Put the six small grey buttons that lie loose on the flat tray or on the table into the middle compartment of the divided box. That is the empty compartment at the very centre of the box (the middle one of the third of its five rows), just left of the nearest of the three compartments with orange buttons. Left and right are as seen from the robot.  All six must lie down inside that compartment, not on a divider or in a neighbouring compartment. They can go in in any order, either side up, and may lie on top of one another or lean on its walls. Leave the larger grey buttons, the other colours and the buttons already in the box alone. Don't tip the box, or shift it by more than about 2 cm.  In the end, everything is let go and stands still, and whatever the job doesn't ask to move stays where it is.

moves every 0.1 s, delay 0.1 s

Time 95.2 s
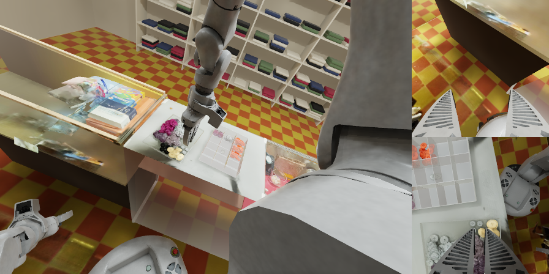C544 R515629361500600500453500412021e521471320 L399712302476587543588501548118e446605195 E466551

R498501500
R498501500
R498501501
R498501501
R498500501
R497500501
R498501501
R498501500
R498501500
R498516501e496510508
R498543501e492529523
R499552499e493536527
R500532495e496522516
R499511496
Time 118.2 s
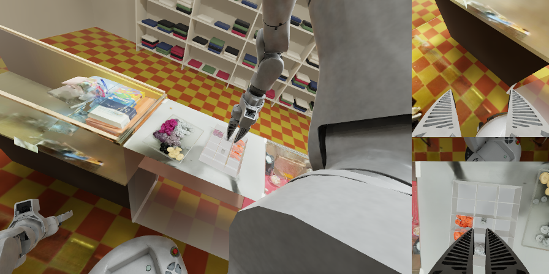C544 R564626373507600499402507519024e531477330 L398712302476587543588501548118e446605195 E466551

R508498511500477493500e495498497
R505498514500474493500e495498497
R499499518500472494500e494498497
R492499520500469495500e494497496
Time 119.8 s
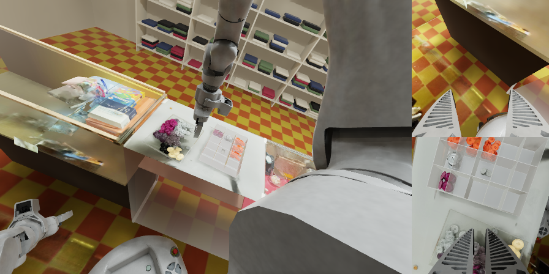C544 R520633375502600505504504400024e521475324 L398712302476587543588501548118e446605195 E466551

R479501480496483502500e497498497
R485500484497488501500e498498498
R491499492499493500500e499498498
R497499499500497500500e500499499
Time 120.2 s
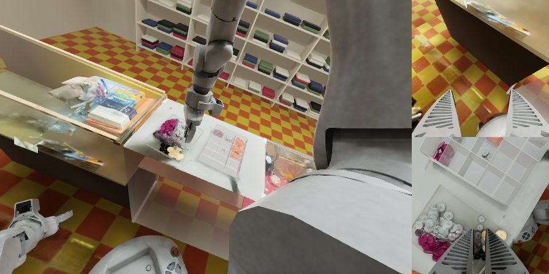C544 R513634368500600500522500402024e520475323 L398712302476587543588501548118e446605195 E466551

R500498502
R502498503
R502498503
R502498503
R502498503
R502498503
R502498503
R502499503
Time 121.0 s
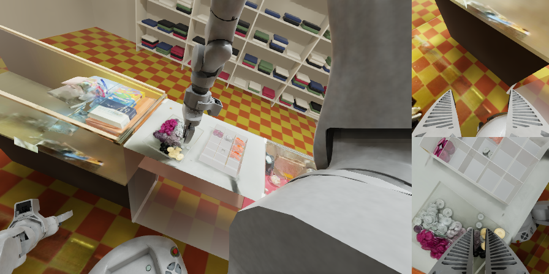C544 R512633368499600500522500403024e520475323 L398712302476587543588501548118e446605195 E466551

R502500502
R502500502
R502500502
R502500502
R501500502
hold
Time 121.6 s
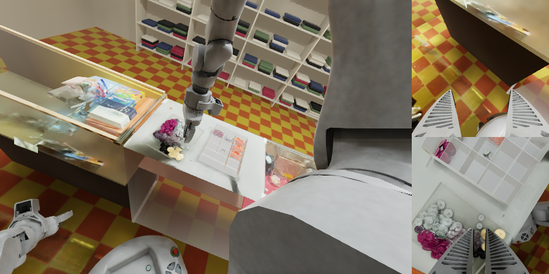C544 R513633368500600500523500403024e520475324 L398712302476587543588501548118e446605195 E466551

hold
R500512502e499509507
R501536502e496526519
R503544499e495532521
R502527495e497520513
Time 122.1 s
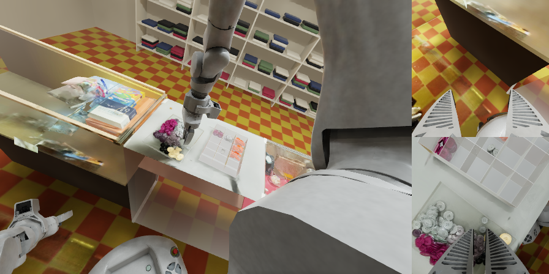C544 R513640370500600501523501403024e519479326 L398712302476587543588501548118e446605195 E466551

R500509496
R499502498
R499502499
R499502499
R499502498
R498502499
R498502499
R499502498
R499502498
R499501498
R499501498
R499501498
R498501499
R498502499
R498502498
R497502497
R497503497
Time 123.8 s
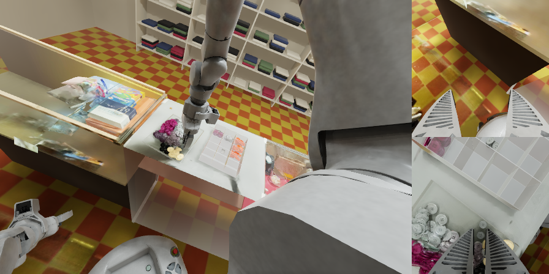C544 R514645369500600500523500403024e519483329 L398712302476587543588501548118e446605195 E466552

R496503497
R496503497
R497503498
R498503498
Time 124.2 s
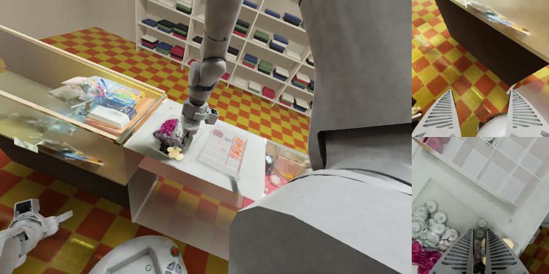C544 R513645369500600500523500403024e518483329 L398712302476587543588501548118e446605195 E466552

R499504499
R499504499
R498504499
R498504499
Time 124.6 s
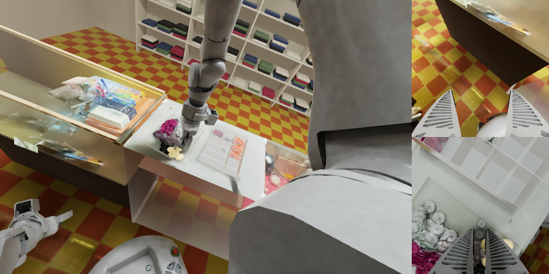C544 R513646368500600500523500403024e518484329 L398712302476587543588501548118e446605195 E466552

R498503499
R499502500
R499502500
R498502499
R498502499
R499502499
R499502500
R498502500
R498502499
R499502499
R499502499
R498502500
R498502500
R499502499500500500487
R499502499500500500487
R499502499499501500495
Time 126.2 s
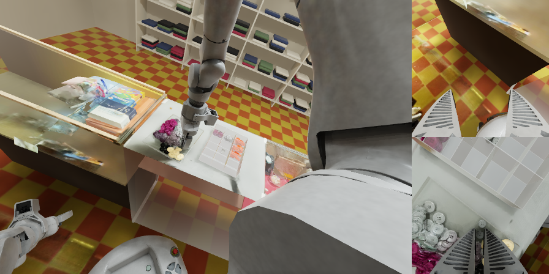C544 R513646369500600501523501403015e518484329 L398712302476587543588501548118e446605195 E466552

R499502499
R499502499
R499502499
R499502499500500500507
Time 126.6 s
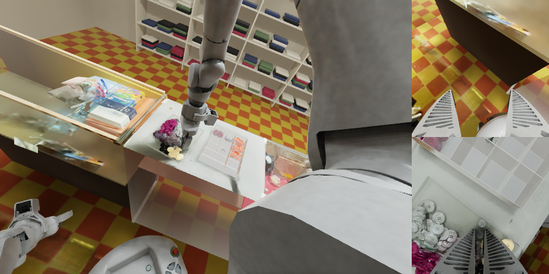C544 R513646369500600500523500403015e518484330 L398712302476587543588501548118e446605195 E466552

R499502499
R499502499
R499502499
R499502499
R499502499
R499502499
R499502499
R499502499
R499502499
R499502499
R499502499
R499502499
R499496499
R499490499
R499491500
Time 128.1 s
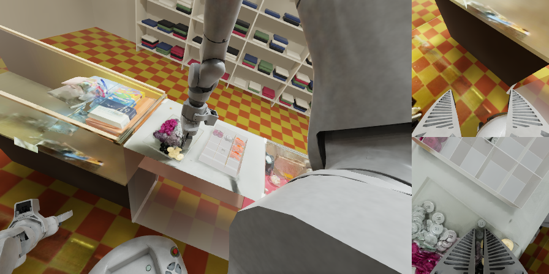C544 R513645368500600500523500403015e518483329 L398712302476587543588501548118e446605195 E466552

R499490501
R500487500
R500485501
R500485501
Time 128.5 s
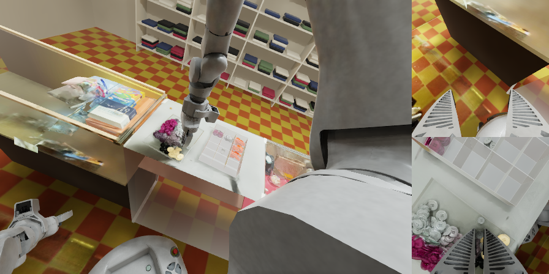C544 R512641368499600500523500403015e519480327 L398712302476587543588501548118e446605195 E466552

R501485501
R502484502
R502484502
R502485502
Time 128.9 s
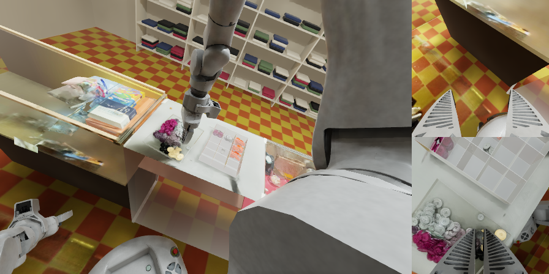C544 R512636368499600500523500403015e520476325 L398712302476587543588501548118e446605195 E466552

R503491502
R503496502
R503498502
R503499501
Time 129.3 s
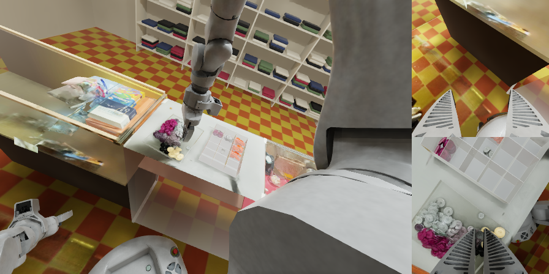C544 R512633368499600500523500403015e520474323 L398712302476587543588501548118e446605195 E466552

R503499502
R503499502
R503499502
R503499502
R503499502
R503499502
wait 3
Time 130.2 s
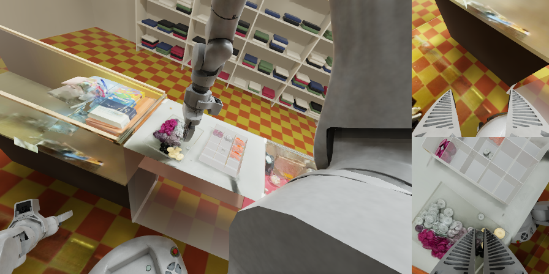C544 R512632368500600500523500403015e520474323 L398712302476587543588501548118e446605195 E466552

hold
R501500502500502500500e500500501
R505500507501505500500e501501501
R510500514503510500500e501501502
R517500519504515499500e502502504
R524500522505519498500e503503505
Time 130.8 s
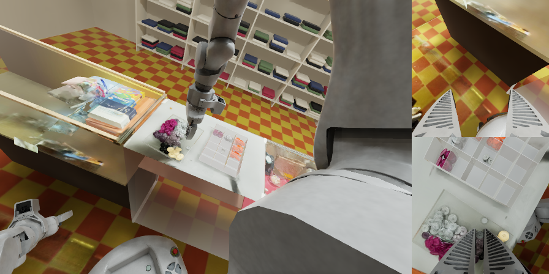C544 R517631373501600504511503401015e521474323 L398712302476587543588501548118e446605195 E466552

R530500524505523498500e504504506
R537500524505527498500e505504507
R543499521505530498500e506505507
R547499515505532498500e506504507
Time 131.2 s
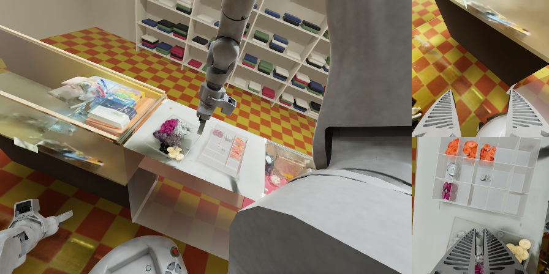C544 R532630383506599510473512404015e523475325 L398712302476587543588501548118e446605195 E466552

R549499510504533497500e506505507
R549499503503535498500e506505508
R547500497503536499500e506505507
R543501490502536500500e506505507
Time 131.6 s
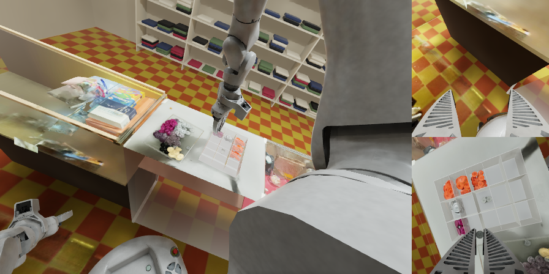C544 R552628385514598511431518430015e526476327 L398712302476587543588501548118e446605195 E466552

R536502486501536501500e506505507
R529502483500535502500e507506507
R521503481500534503500e506505507
R513504481500532504500e506505506
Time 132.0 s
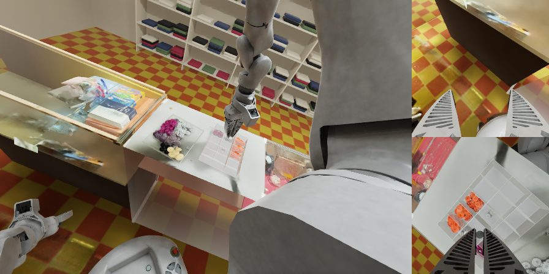C544 R564628380515599505405516473015e528477329 L398712302476587543588501548118e446605195 E466552

R506505483499530505500e506505506
R501504487499527506500e505505506
R497504490500524506500e504505505
R493504493500521506500e503504504
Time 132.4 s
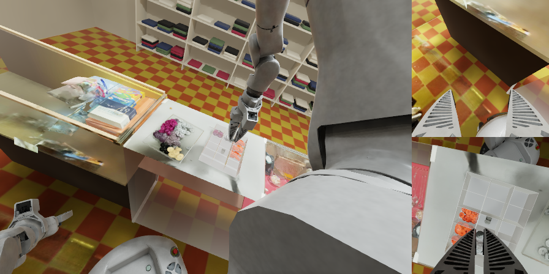C544 R564628375507600501401507513015e531479331 L398712302476587543588501548118e446605195 E466552

R492503495500518505500e503504504
R492503497500514505500e503503503
R494502499500510504500e502503503
R496502500500506502500e501503503
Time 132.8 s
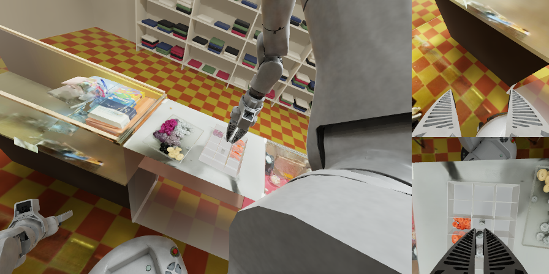C544 R562628374501600501405501531015e532479331 L398712302476587543588501548118e446605195 E466552

R498502500e500502502
R500502499
R500502500
R500502500
R500502500
R500502500
R500502500
R500502500
R500502500
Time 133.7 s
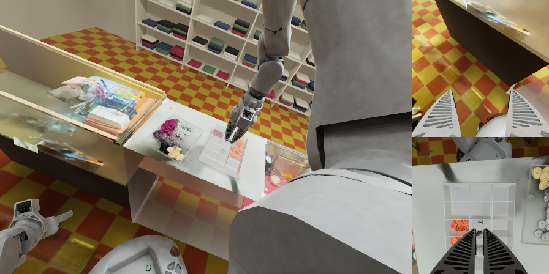C544 R561628374500600501406500534015e532479331 L398712302476587543588501548118e446605195 E466552

hold
hold
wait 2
R499511501e500508506
R498530502e500521513
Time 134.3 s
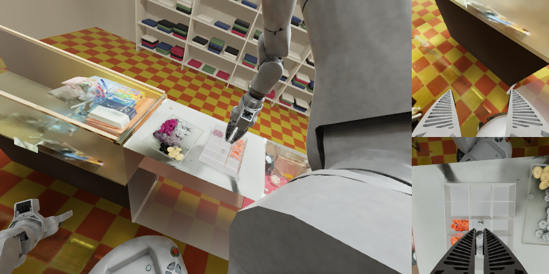C544 R561630374500600501406500535015e532481333 L398712302476587543588501548118e446605195 E466552

R497536502e500525515
R499522500e500515509
R500507500
R499502501
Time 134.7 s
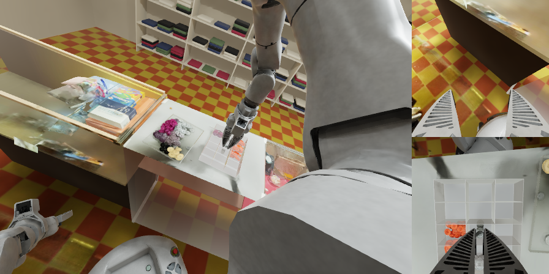C544 R561638374500600500406500535015e532486335 L398712302476587543588501548118e446605195 E466552

R498502501
R498501501
R498501501
R498501501
R498501501
R498501501
R498501501
R498501501
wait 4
R500501500500500500514
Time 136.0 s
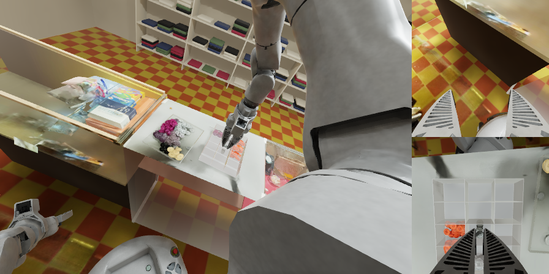C544 R561639374500600501406500535015e532486336 L398712302476587543588501548118e446605195 E466552

R500501500500500500510
R500501500500500500505
hold
hold
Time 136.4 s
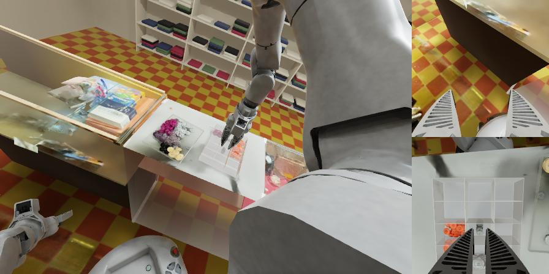C544 R561639374500600501406500535025e532485335 L398712302476587543588501548118e446605195 E466552

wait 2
R499490500e500494497
R499469500e499480489
R501461500e499476486
R500475501e500485491
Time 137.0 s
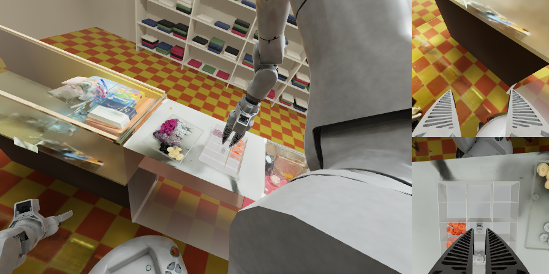C544 R561630374500600501406500534025e532482333 L398712302476587543588501548118e446605195 E466552

R500491501
R502497500
R502498499
R502498499
R502498500
R502498500
R502498500
R502498499
R502498499
R502499500
R502499500
R502499500
R502499500
R502499499499498499500e501500501
R500500498499494499500e499499500
